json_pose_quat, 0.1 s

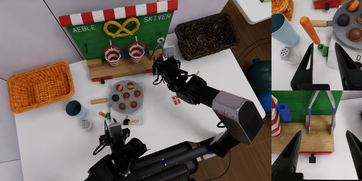R 448 -199 148, 87 -14 -47, -16 -99 0, 66. L 250 108 143, 90 7 -42, -4 -97 -25, 32. Camera 158 28 845, 26 -9 -96, -33 -95 0
{"right": {"position": [0.448, -0.199, 0.148], "rotation": [0.039, 0.853, -0.069, 0.515], "gripper": 0.066}, "left": {"position": [0.250, 0.108, 0.143], "rotation": [0.095, -0.838, 0.083, -0.530], "gripper": 0.032}}

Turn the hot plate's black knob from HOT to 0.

{"right": {"rotation": [0.038, 0.853, -0.069, 0.516], "gripper": 0.065}, "left": {"position": [0.242, 0.098, 0.135], "rotation": [0.121, -0.837, 0.207, -0.492]}}
